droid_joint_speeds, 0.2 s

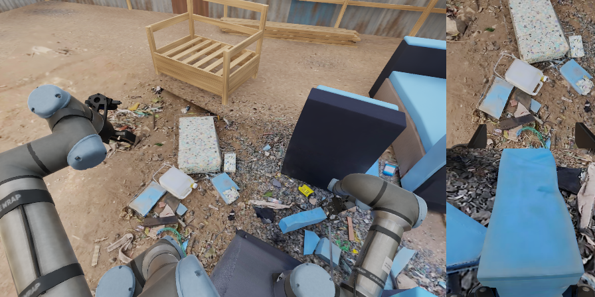R joints -129 -164 -71 -72 119 -156, 445 -664 87, -9 71 -70, 96 24 11, 60. L joints -52 -60 -108 -83 71 40, 412 342 785, 46 -7 -89, -10 -99 3, 88. Camera -112 3 1326, 67 -4 -74, -3 -100 3

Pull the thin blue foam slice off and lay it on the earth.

[0.07, 0.03, -0.08, 0.03, -0.03, -0.04, 0.78, -0.14, -0.17, 0.08, 0.05, 0.02, -0.05, 0.00]
